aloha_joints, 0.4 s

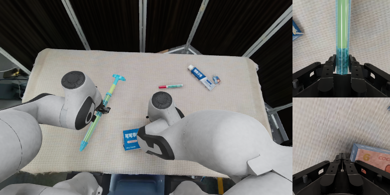R joints 18 6 10 -158 -4 164 50, 339 -70 39, 0 -1 -100, -90 -45 1, 1. L joints -4 -12 -4 -163 -2 152 146, 359 206 107, 1 0 -100, 29 96 0, 25. Camera 151 -18 863, 36 1 -93, 8 -100 2
[-0.070, -0.205, -0.064, -2.853, -0.027, 2.658, 2.545, 0.30, 0.310, 0.097, 0.167, -2.766, -0.074, 2.854, 0.871, 0.02]

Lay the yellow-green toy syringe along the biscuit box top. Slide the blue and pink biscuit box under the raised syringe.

[-0.066, -0.192, -0.067, -2.843, -0.027, 2.650, 2.543, 0.00, 0.305, 0.007, 0.174, -2.896, 0.006, 2.902, 0.794, 0.00]
